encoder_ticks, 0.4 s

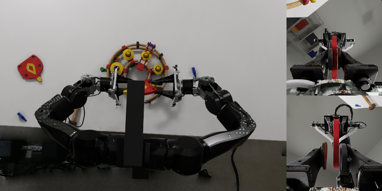R joints 35 48 -66 87 -9 23 55, 251 -39 216, -5 100 -3, -83 -6 -56, 24. L joints -32 -43 66 84 5 -18 -53, 254 24 198, 7 -100 5, 83 9 55, 10. Camera 10 -17 1560, 15 1 -99, 7 -100 0
2441,2594,1297,3038,1944,2308,2675,24,1688,1556,2803,3003,2109,1839,1444,10

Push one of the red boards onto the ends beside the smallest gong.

2441,2584,1296,3049,1947,2312,2659,24,1688,1556,2803,3003,2109,1839,1444,0
